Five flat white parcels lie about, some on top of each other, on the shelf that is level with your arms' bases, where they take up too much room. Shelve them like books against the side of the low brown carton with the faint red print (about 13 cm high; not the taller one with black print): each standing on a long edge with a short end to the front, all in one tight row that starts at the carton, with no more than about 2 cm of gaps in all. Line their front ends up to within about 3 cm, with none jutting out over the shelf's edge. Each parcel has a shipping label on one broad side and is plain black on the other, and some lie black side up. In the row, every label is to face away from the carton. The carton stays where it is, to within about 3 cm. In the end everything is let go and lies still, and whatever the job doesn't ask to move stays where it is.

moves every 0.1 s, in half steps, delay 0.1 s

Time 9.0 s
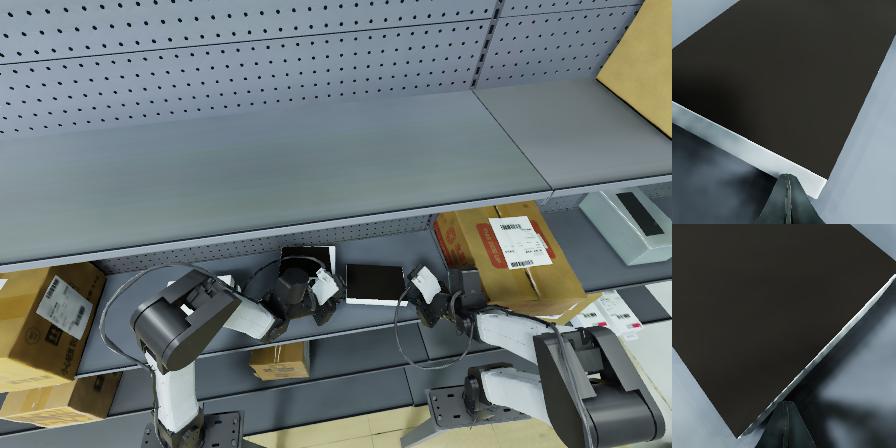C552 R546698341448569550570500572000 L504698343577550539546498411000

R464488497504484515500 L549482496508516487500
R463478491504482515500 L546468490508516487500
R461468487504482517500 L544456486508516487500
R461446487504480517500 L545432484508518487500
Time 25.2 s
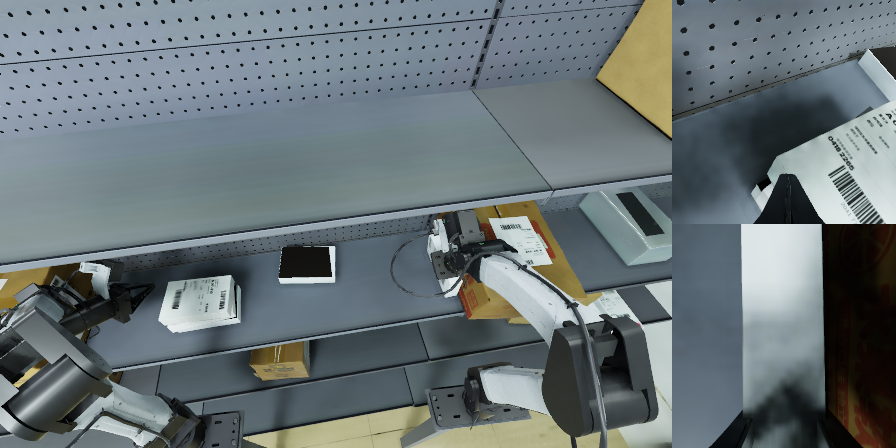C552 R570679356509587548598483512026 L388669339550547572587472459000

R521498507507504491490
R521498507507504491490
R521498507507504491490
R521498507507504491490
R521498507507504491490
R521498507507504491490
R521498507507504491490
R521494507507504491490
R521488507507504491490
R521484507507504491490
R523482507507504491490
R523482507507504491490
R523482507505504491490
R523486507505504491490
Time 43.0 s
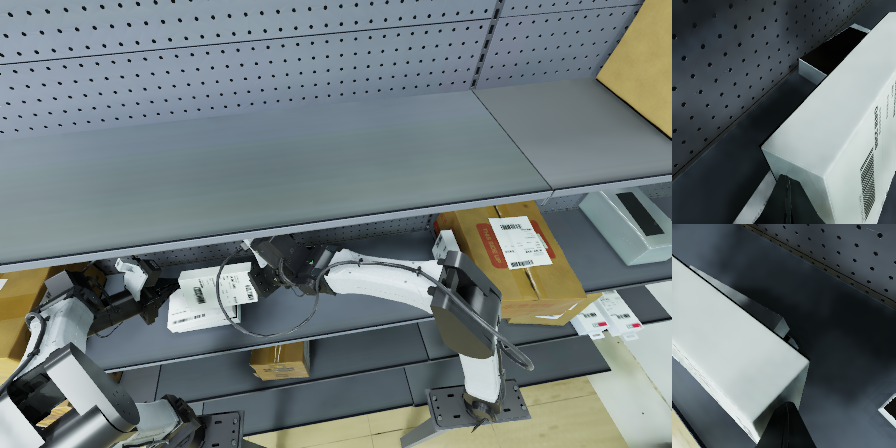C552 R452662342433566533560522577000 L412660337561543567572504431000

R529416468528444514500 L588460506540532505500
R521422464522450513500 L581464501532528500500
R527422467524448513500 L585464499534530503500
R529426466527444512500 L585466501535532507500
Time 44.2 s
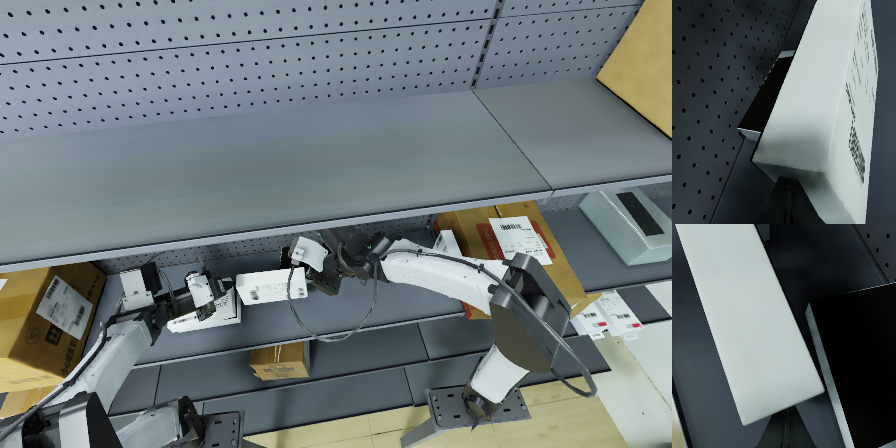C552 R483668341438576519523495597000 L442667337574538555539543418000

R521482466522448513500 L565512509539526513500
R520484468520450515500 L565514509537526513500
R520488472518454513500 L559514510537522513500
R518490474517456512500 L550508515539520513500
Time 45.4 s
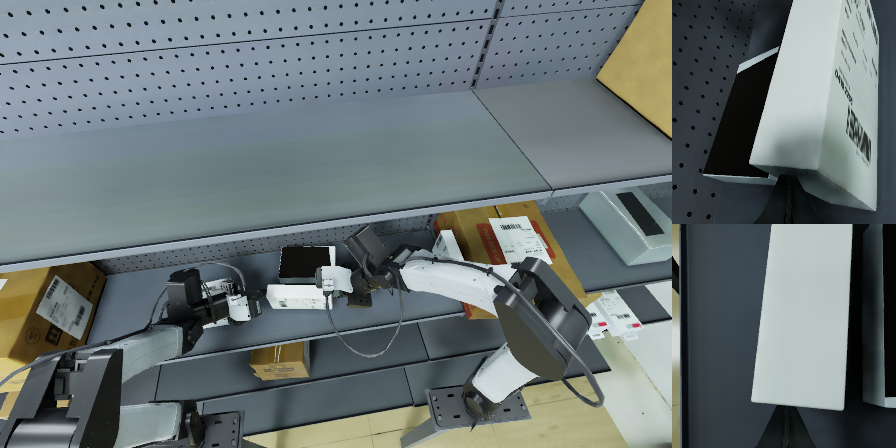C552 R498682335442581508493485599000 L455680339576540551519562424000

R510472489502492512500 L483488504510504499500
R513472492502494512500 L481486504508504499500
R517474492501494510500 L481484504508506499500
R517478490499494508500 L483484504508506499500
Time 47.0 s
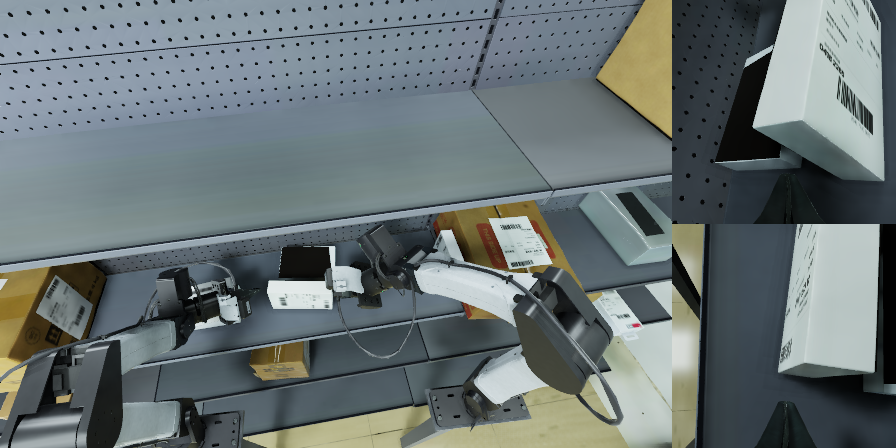C552 R502679333438578506489484598000 L450679339578537551518564425000

R499498504
R499498504
R499498504
R497498504
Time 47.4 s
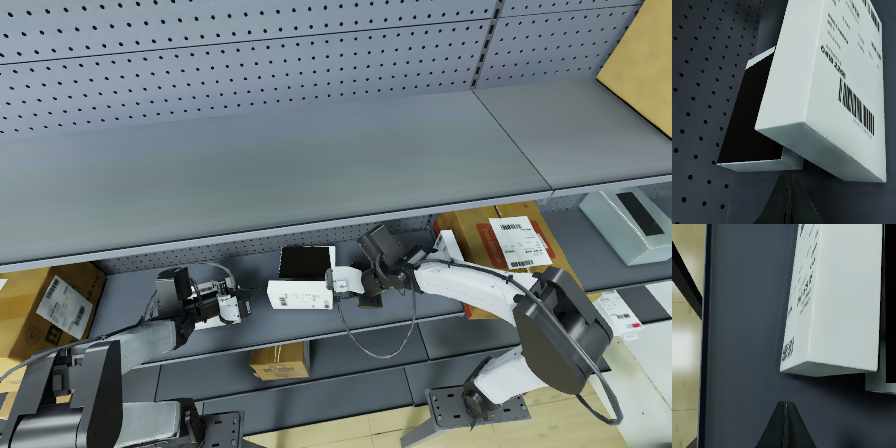C552 R502679333438578506489484598000 L450679340578537551518565426000

R497498504
R497498504
R497498504
R497498504
R497498504
hold
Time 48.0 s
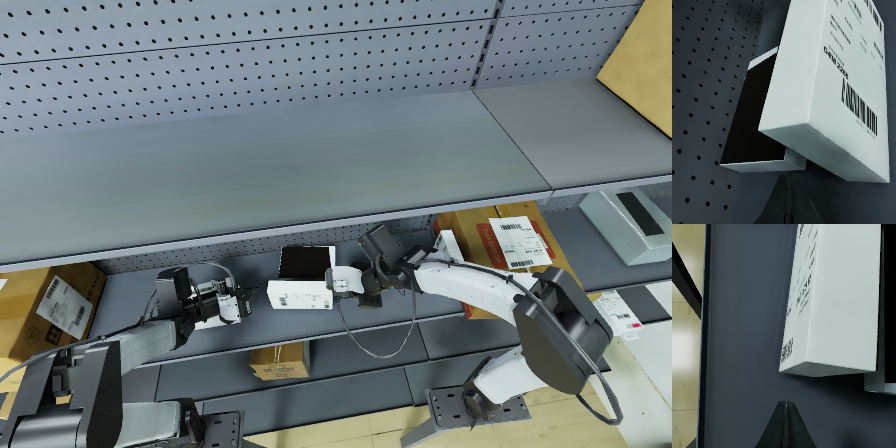C552 R502679333438578506489484598000 L450678340578537551518565426000

hold
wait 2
R500502500492510501540
R500502500486520502540
R500502500479526503540
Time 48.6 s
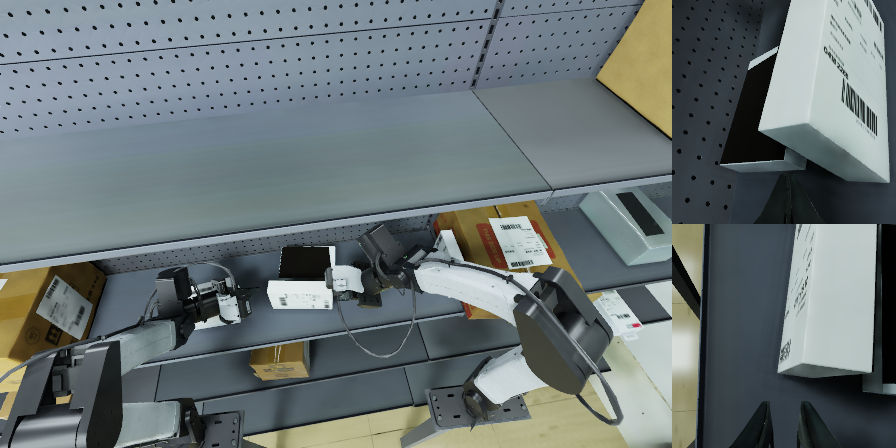C552 R502679334437578506491485598026 L450678340578537551518565426000

R500502500475532503530
R499500508478522501522
R496500516482512502507
R484500526484504500500
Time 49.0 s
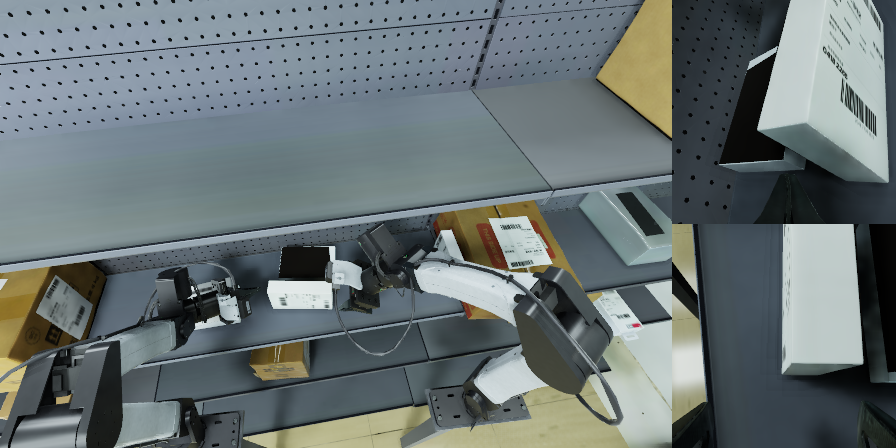C552 R501678335437577506502493600068 L450678340578537551518565426000

R474506525484498500500
R454514510484496498500
R442516498488496498500
R453516490490498499500
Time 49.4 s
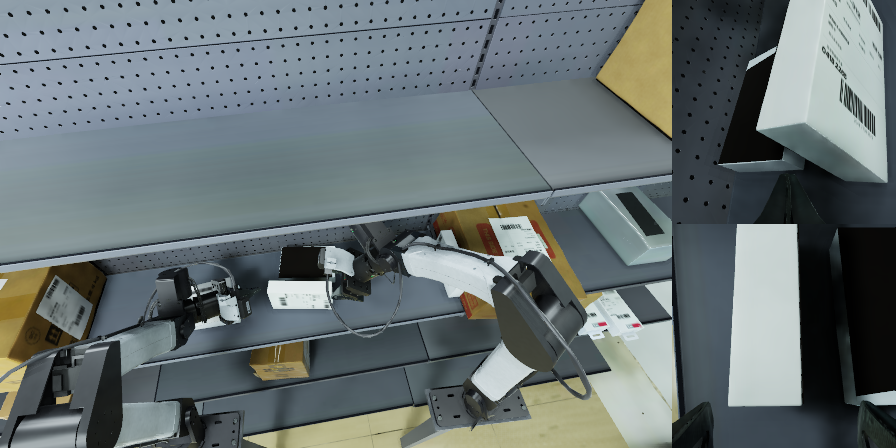C552 R496677341436577504503497600068 L450678339578537551518565426000

R453514486492500499500
R459512492494502499500
R458512498
R462514501
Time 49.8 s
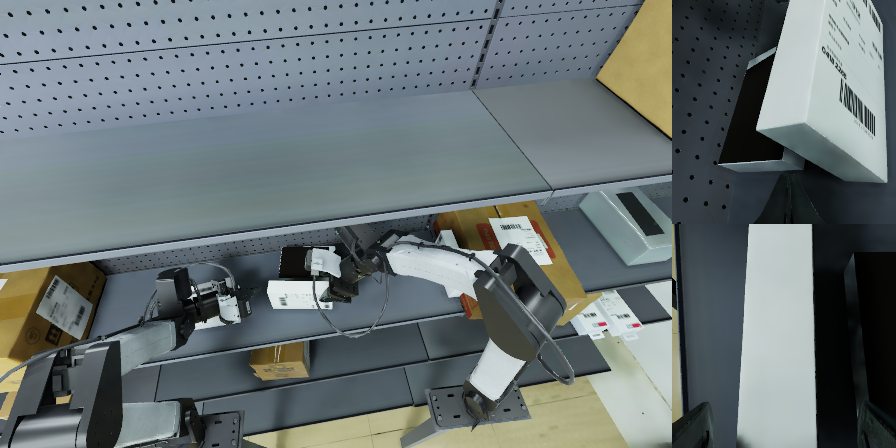C552 R489678340436577500501500600068 L450678339578537551518565426000

R470514500
R476512501
R478512501
R478512501
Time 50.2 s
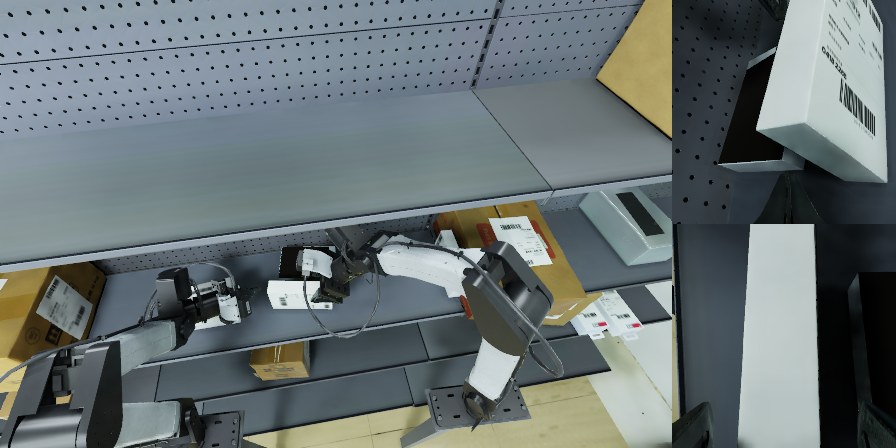C552 R484678339436577500501501600068 L450678339578537551518565426000

R478514501
R480514501
R486512500
R490512501
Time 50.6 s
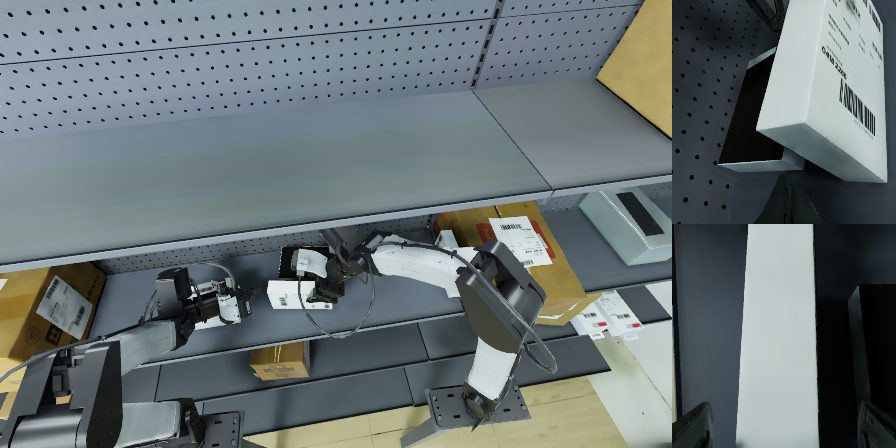C552 R482679340436577500501501600068 L450678339578537551518565426000

R494512499
R494512499
R494512499
R494512499
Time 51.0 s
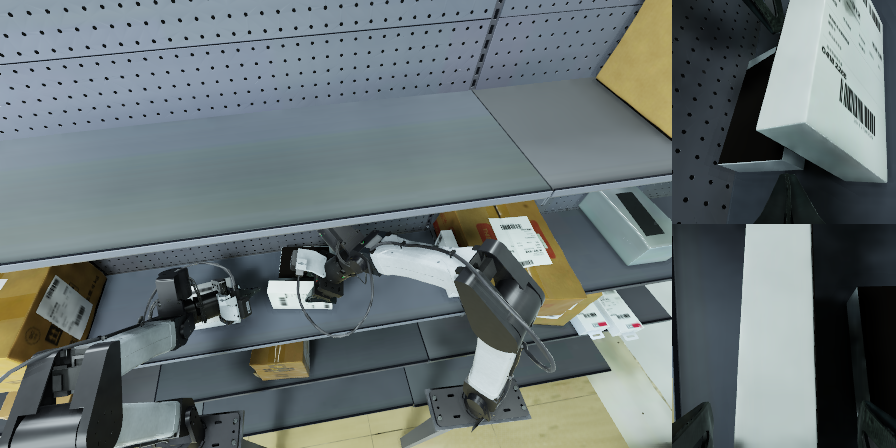C552 R481679340436577500502501600068 L450678339578537551518565426000

R496510499
R498506500
hold
hold
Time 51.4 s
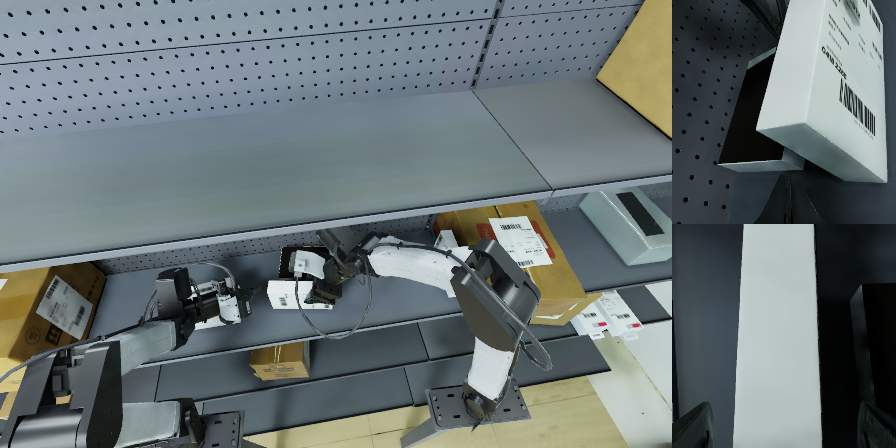C552 R481680340437578500502501600068 L450678339578537551518565426000

hold
hold
R500500498500500500460 L492492501
R500500498500500500460 L484484500
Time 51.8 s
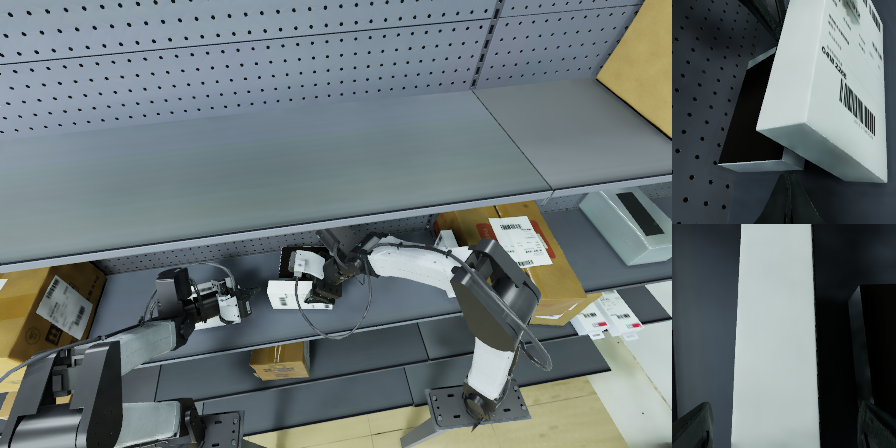C552 R480680340437578501503501600049 L450679339578537551518565426000

R500500498500500500460 L464480499493492495500
R502500498500500500468 L447478501487486490500
R502500498498498500474 L439482500480480485500
R502500498498498500473 L438488496474478480500
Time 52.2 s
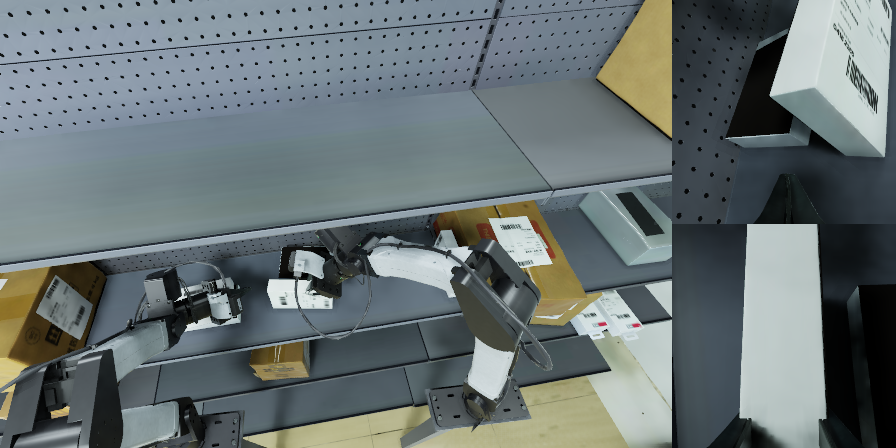C552 R480680340437578501503501600027 L443677340574538555525561425000

R502488498498498500473 L439490492471476476500
R502478498 L437490491469474474500
R502454498 L438488494469474472500
R502434500500500502490 L438488494469474472500
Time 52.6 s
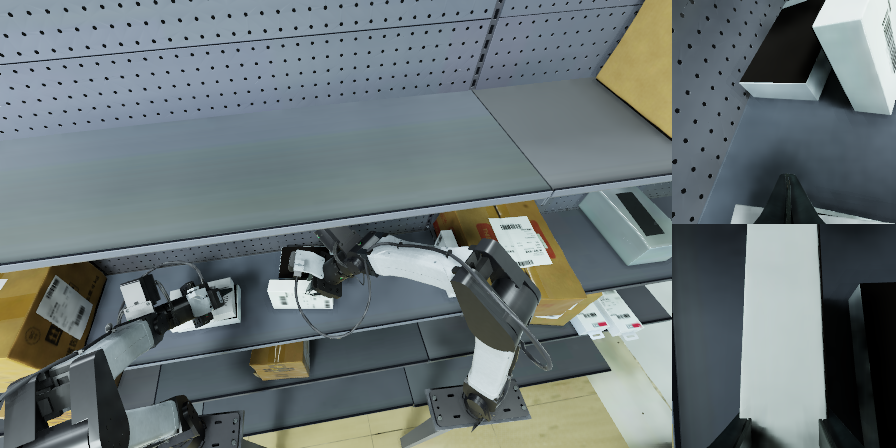C552 R481680340438578500503502600027 L431678339567541562543547423000

R516428504504508503490 L438490494469474472500
R535430507504518503490 L439494492468474469500
R565444513506532501490 L441498490466474469500
R584458517508542501490 L441498490468474469500
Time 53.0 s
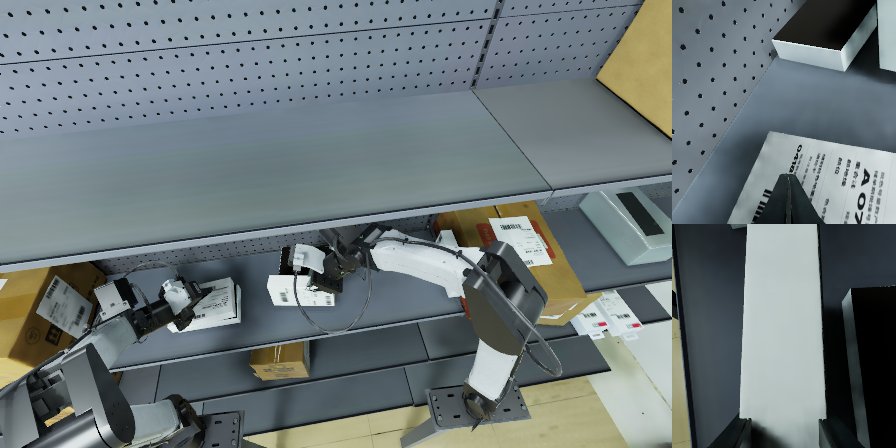C552 R482673340439579502506502600027 L419677339560544567560531426000

R572478518504536499490 L463496493477484475500
R571484526506540499490 L463496493477484475500
R573484530508542501490 L457496492475480474500
R564484523508536501490 L460494497479482477500
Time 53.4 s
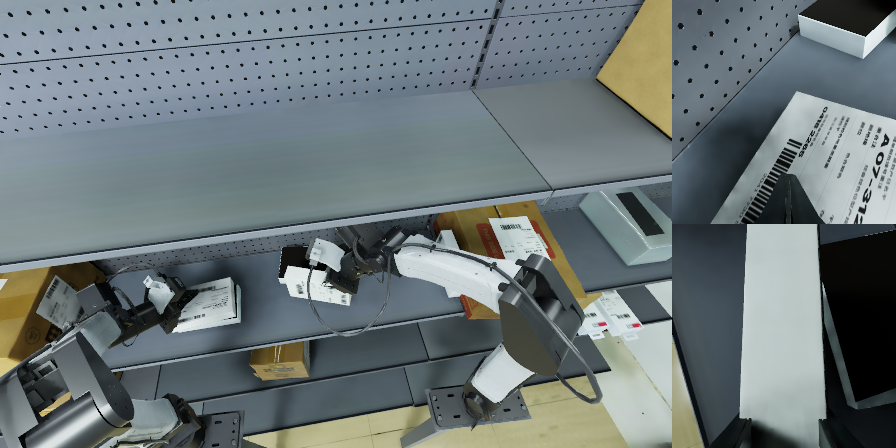C552 R493671340442581513524501597027 L411677338556547569571515432000

R569476529512540504490 L456496496477480477500
R570474532514544504490 L452500496473478476500
R563480525512536504490 L458502494476482481500
R569478529512542502490 L452502494476480481500
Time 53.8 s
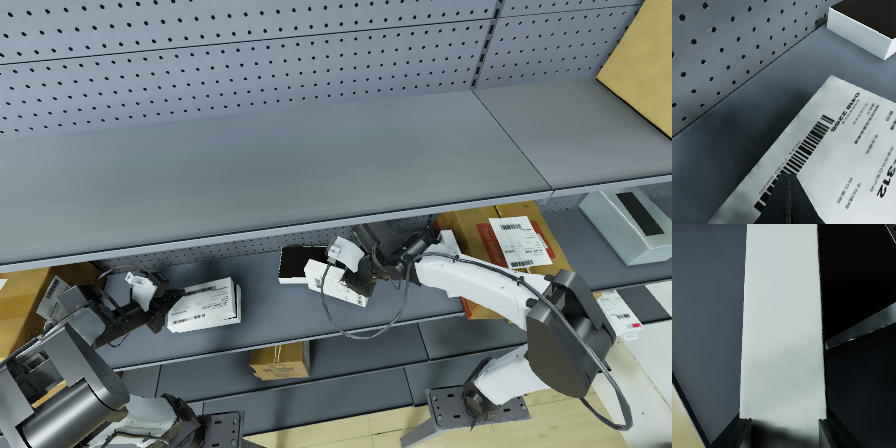C552 R504672342447581524541499591027 L403676338552549570580503439000

R574478534512546502490 L448504493473476478500
R566482531512540502490 L454504494476480481500
R576482534514542500490 L452504496474478480500
R582482533514546498490 L448506493471476478500
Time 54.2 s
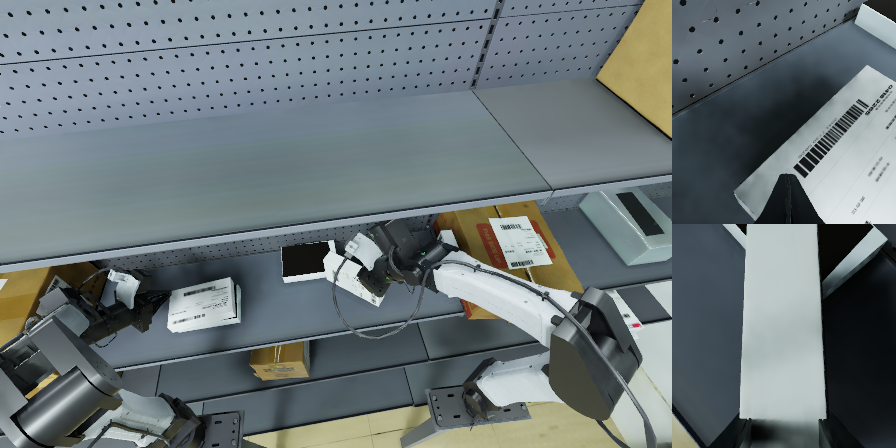C552 R514671344454582535557497582027 L395676337548552571586491449000

R569484527512538500490 L456506494476480483500
R575482528512542500490 L461504493478482483500
R581484527512544500490 L471506492480484483500
R570488519510538499490 L476504495484488486500
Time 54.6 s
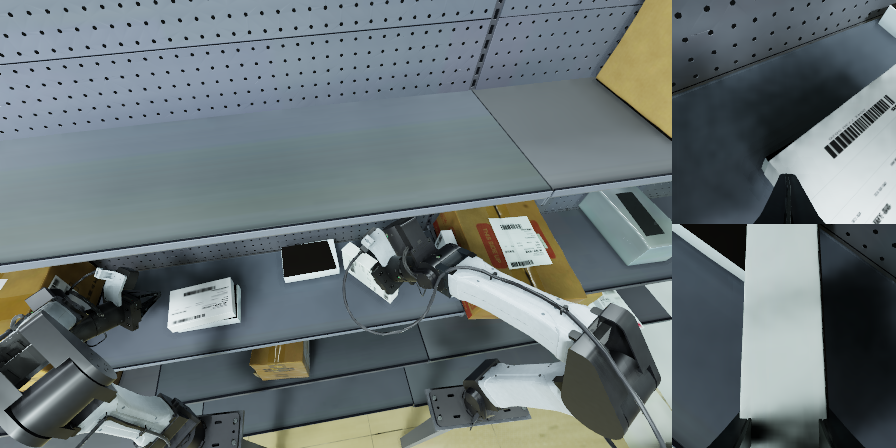C552 R524670347462581545571494570027 L389676337544556570589481459000

R578488521510542497490 L484504496489492490500
R584488523510544497490 L492504497493496493500
R572490518508538497490 L494502499495498495500
R582490519508542497490 L494502499497498496500
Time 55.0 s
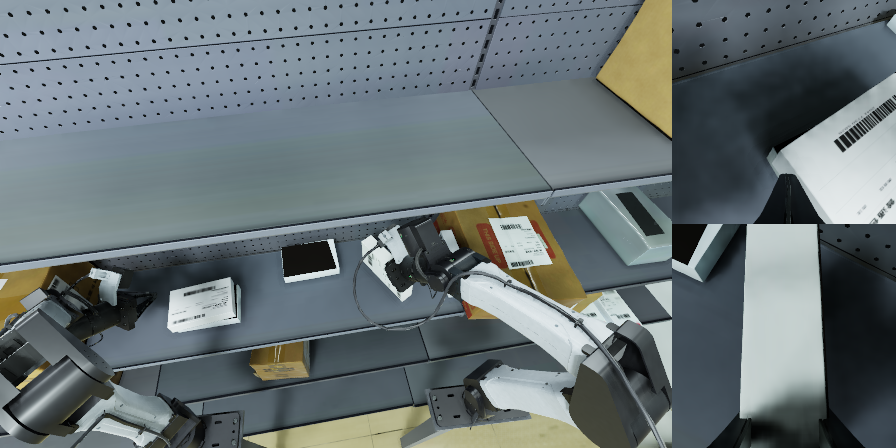C552 R534670350473580553583491556027 L387677336543558569590476464000

R586488520511544495490 L494502499
R573490516508536497490 L494502499
R582488517511542495490
R586490518511544495490
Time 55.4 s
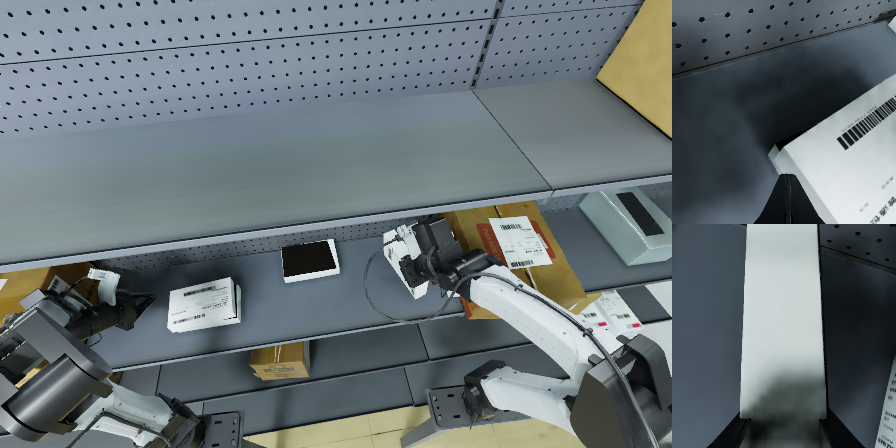C552 R545670352484580558591489540027 L386677336543558569590474465000

R575490514511538495490
R579498515511540495490
R577504514511540495490
R565502513511532495490
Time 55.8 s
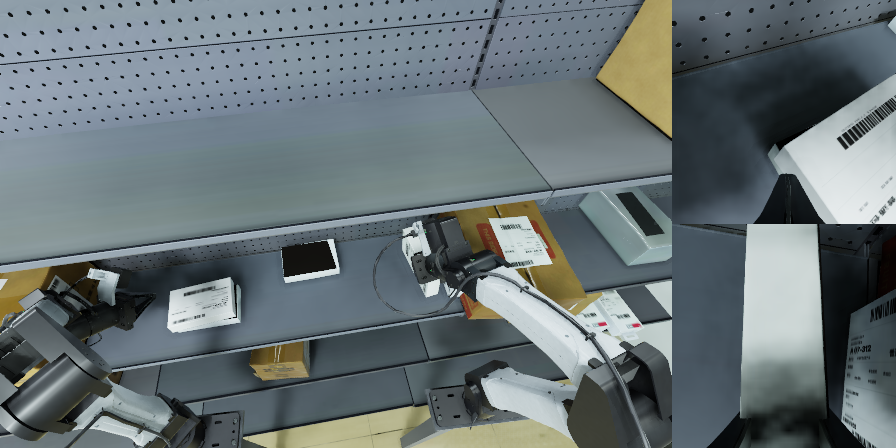C552 R554671354496580560596487523027 L386677336544558569590474465000

R552508515513524496490
R536512517514514498490
R532518514512510500490
R528510516512508500490
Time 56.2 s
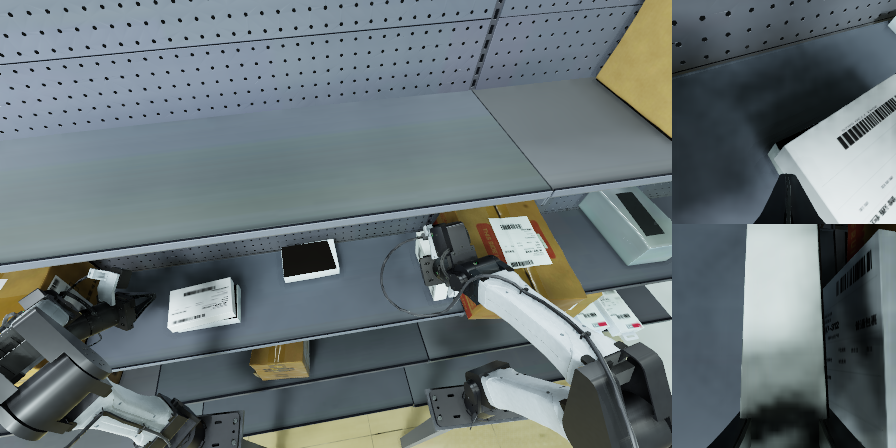C552 R561676354504580559598486513027 L386677336544558569590474465000

R526498520514504500490
R524494519512500500490
R524492517512500500490
R516496514510498497490
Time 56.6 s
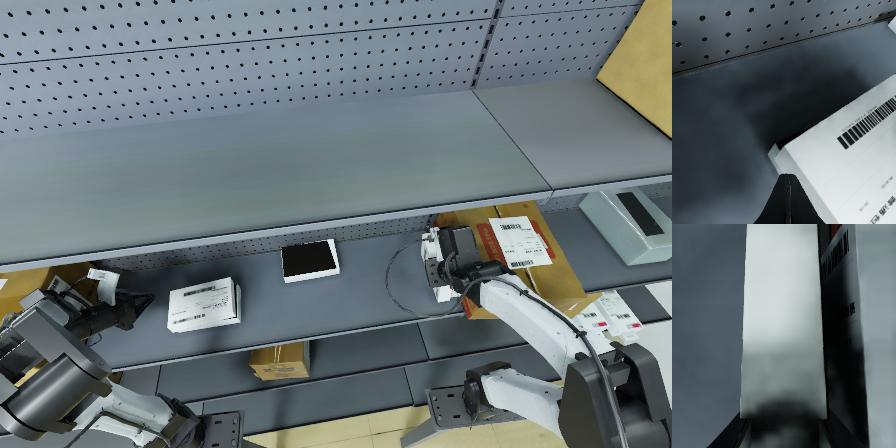C552 R565679354505580560599486510027 L386677336544558569590474465000

R511500512510498497490
R509502511510498497490
R509504509508500499490
R509506507506500499490
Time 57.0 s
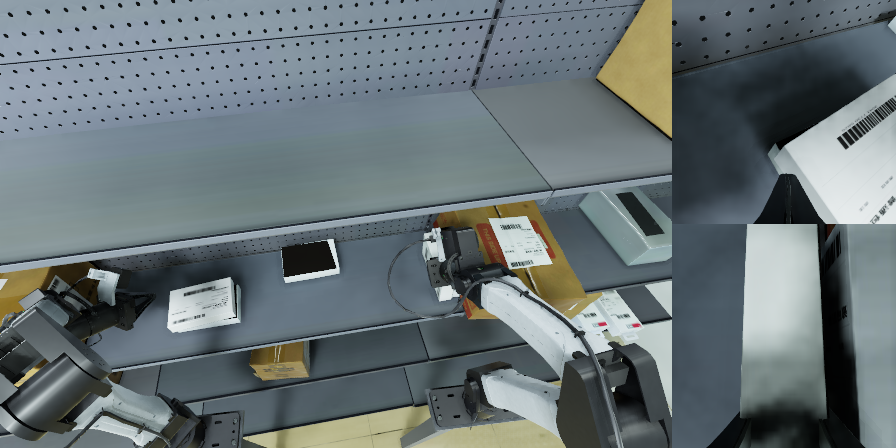C552 R566679355505579562598486510027 L386677336544558569590474465000

R509504505
R509502505
R508502503
R508502503
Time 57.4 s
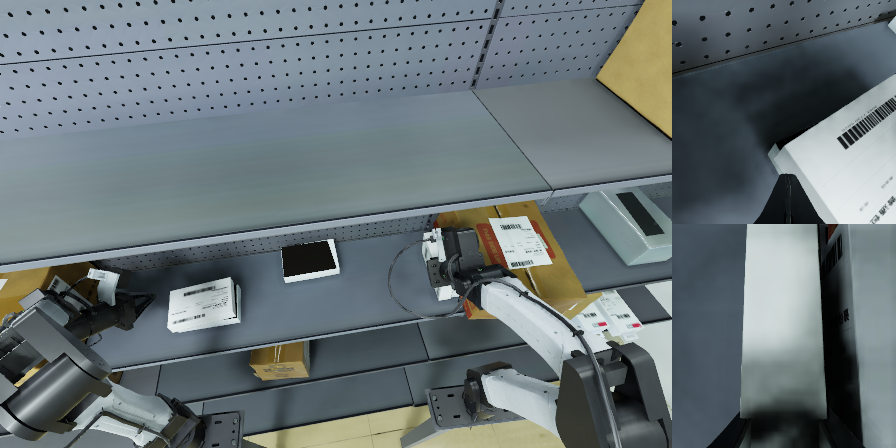C552 R566680356504578562599486511027 L386677336544558569590474465000

R510502503
R508502503
R508500501
R508500501
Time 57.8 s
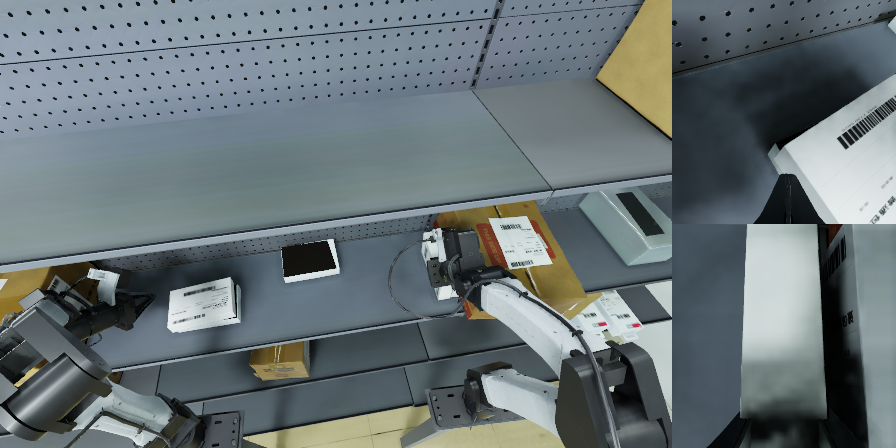C552 R566680356503577563599487511027 L386677336544558569590474465000

R508500499
R508498501
R508498499
R506498499
R506498499
R506498499
R506498499
R506498499
R506498499
R506500499
R506500499
R506500501
R506500501
R506500501
R506500501
R504500501
R504500501
R504500501500502498514
R504500501500502498513
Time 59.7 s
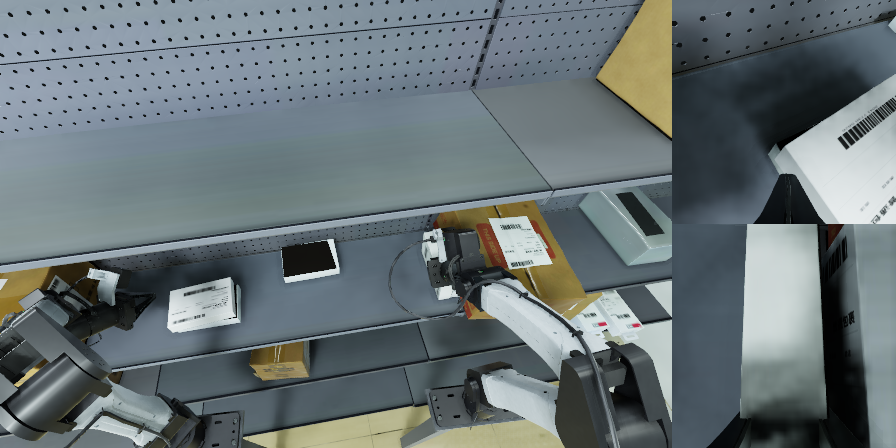C552 R566680356503577564598486511027 L386677336543558569590474465000

R504500501500502498511
R490502499
R486502498499496508500
R484502498499496508500
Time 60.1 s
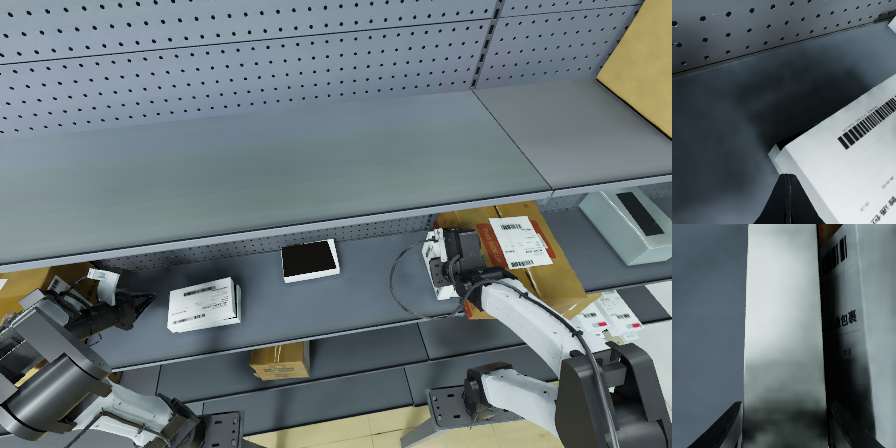C552 R569680356509576564598481508038 L386677336544558569590474465000

R482494498499496508500
R482488498499496508500
R478462497501496508500
R476436499503496506500
R468406500511496506500
R460392499515496506500
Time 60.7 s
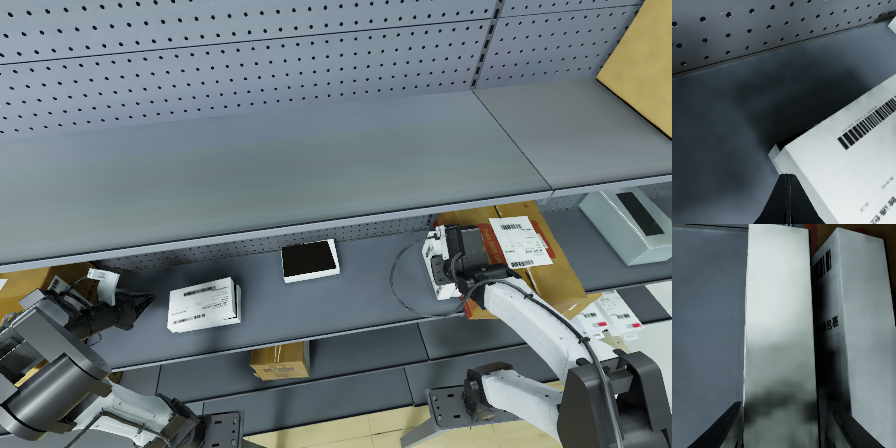C552 R569675356509575565598481508038 L386677336544558569590474465000

R434424493513496506500
R417458489511496508500
R415490487507498507500
R418500491503498510500
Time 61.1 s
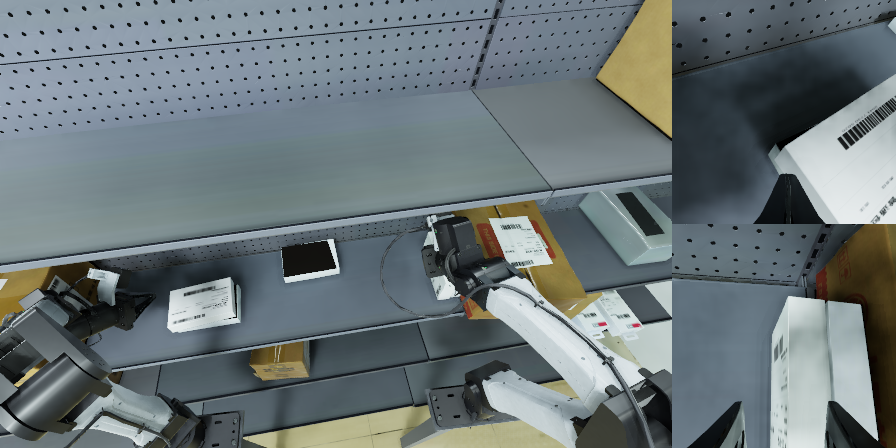C552 R559663356506569572598480511038 L386677336544558569590474465000

R418504497500498514500
R407504500497494520500
R425494502502494518500
R421490504501494522500
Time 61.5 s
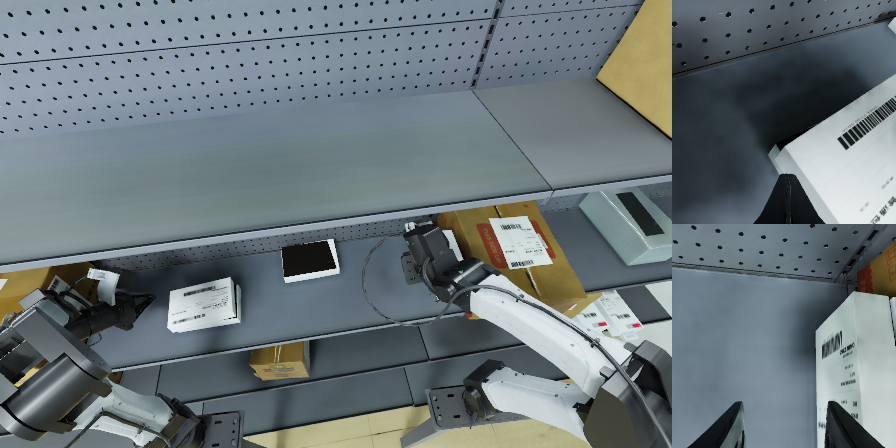C552 R547666354502570571597482514038 L386677336544558569590474465000

R411490504501492524500
R391494503499486526500
R413492504499488522500
R411492502497488524500
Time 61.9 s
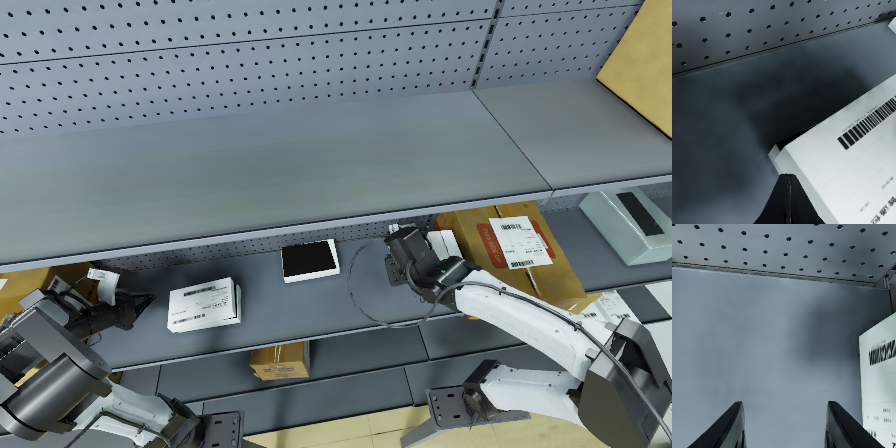C552 R537667353496571570597487518038 L386677336544558569590474465000

R401492501497486526500
R379496498494482527500
R402496497495484526500
R404494497495484526500
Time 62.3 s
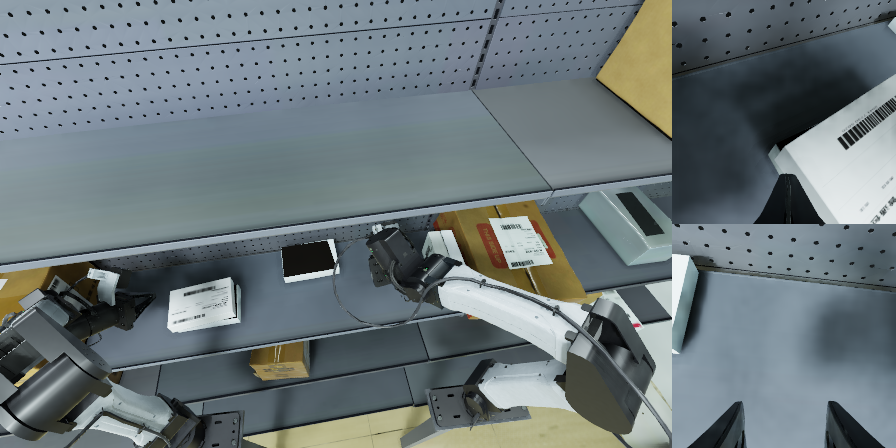C552 R525669353487572568597494525038 L386677336544558569590474465000

R398492494494484527500
R378496494492480527500
R398496492493484525500
R400496493493484525500
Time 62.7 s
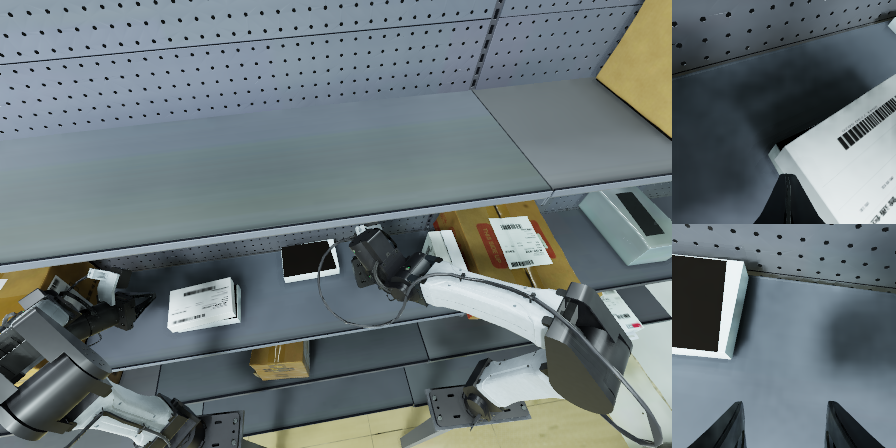C552 R513670353479573565595500530038 L386677336544558569590474465000

R394496490492482527500
R376496489492480527500
R399496488493482523500
R399496488493482525500
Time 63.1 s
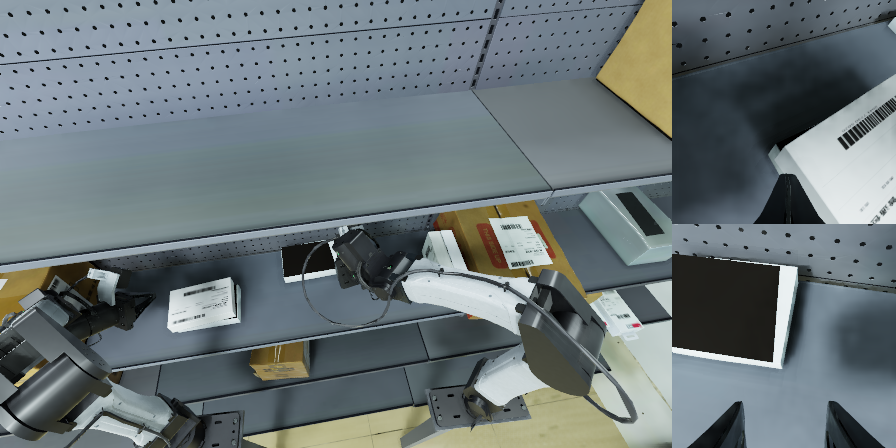C552 R504671353472573563594506535038 L386677336544558569590474465000

R395494488491482525500
R377498485490478527500
R397496484491480523500
R399498482491480525500
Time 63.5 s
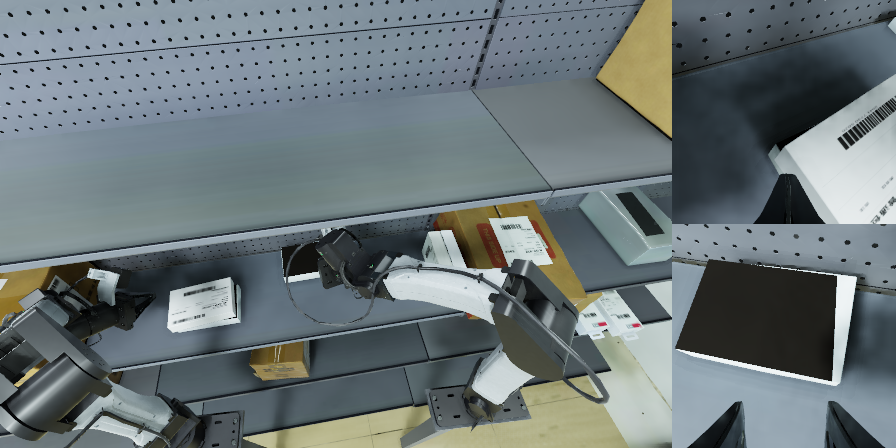C552 R492672353464572559591513540038 L386677336544558569590474465000

R393496484491480525500
R375498481490478527500
R396498480491480523500
R398498478491480523500
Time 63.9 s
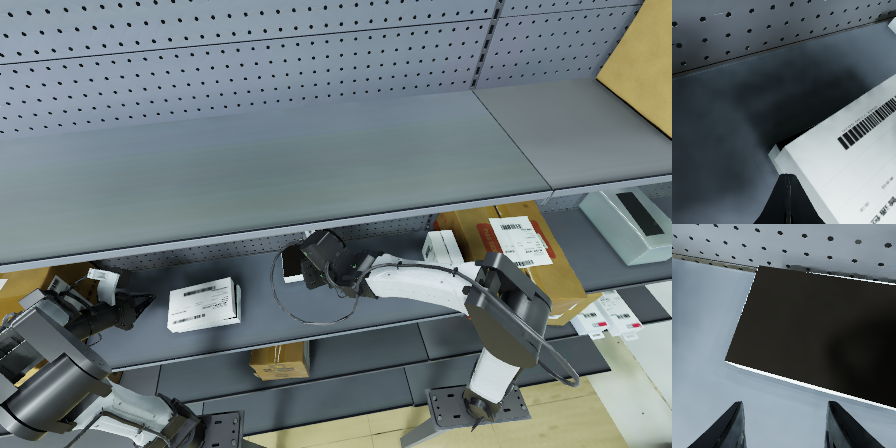C552 R481673353456571555587520545038 L386677336544558569590474465000

R394496480489480523500
R378496480488478527500
R398498476489480523500
R401502473489480521500
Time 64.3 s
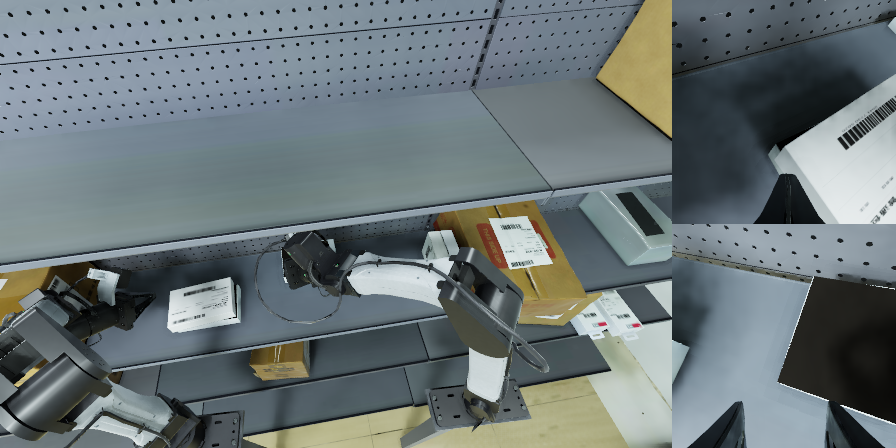C552 R469674353448569550583527549038 L386677336544558569590474465000

R395500474489478523500
R378500474489476525500
R403500471489478521500
R405502469489478521500
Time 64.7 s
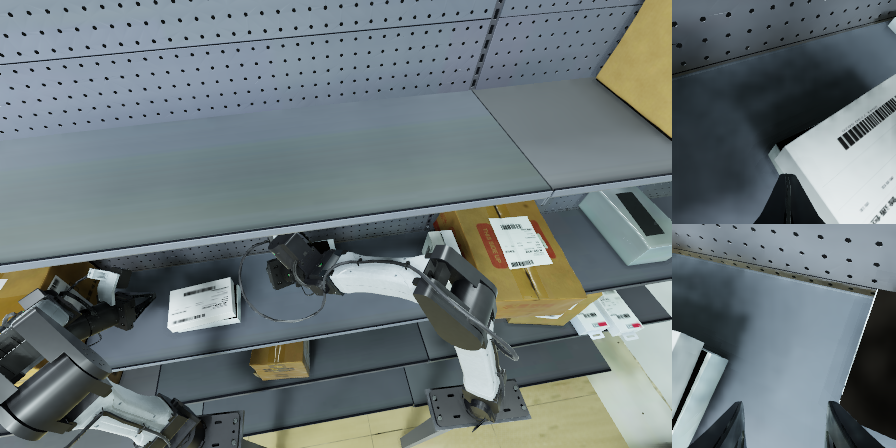C552 R457676353441567545578533553038 L386677336544558569590474465000

R407500471489480521500
R401498473491480521500
R409502470489480519500
R424502468490480517500
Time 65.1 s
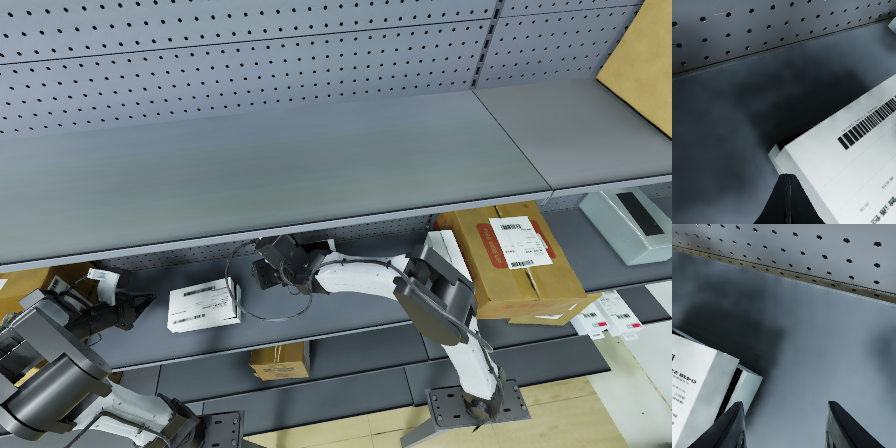C552 R447677353435564541573538556038 L386677336544558569590474465000

R431500471490482515500
R439498472492484515500
R443500470492484513500
R448502469492484511500
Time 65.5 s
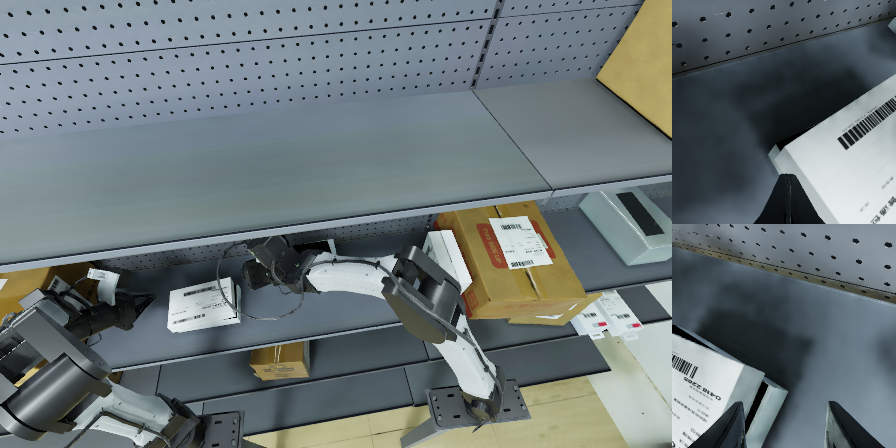C552 R442677353431562538570542558038 L386677336544558569590474465000

R448502469492484511500
R450502469492486511500
R450502469492486511500
R456502470492486511500
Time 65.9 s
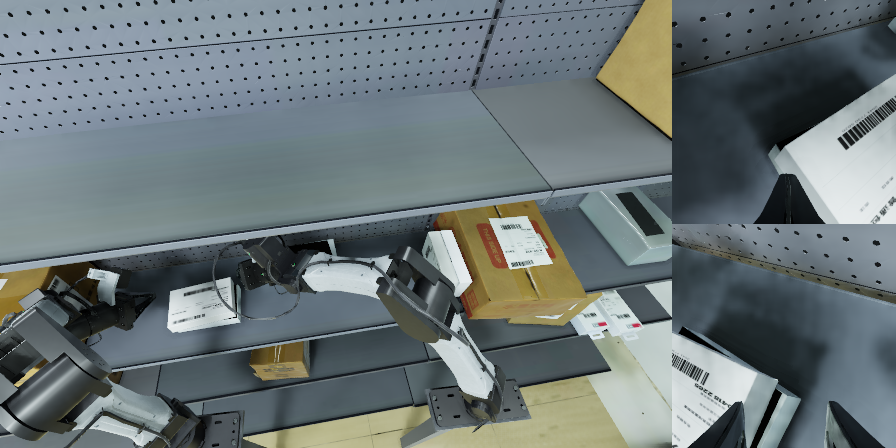C552 R438677353430561536568543559038 L386677336544558569590474465000

R462502471493488509500
R466500471493488509500
R468500471493488509500
R468500471493488507500
